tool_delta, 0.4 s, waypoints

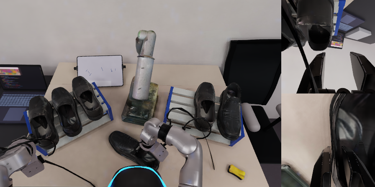R 51 777 269, 8 100 1, -66 6 -75, 14. L -385 573 228, -44 68 59, -82 -5 -56, 34. Camera 837, 2 79 61, 100 -2 0

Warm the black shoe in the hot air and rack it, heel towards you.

R512502488499474499525 L500500500500500500501
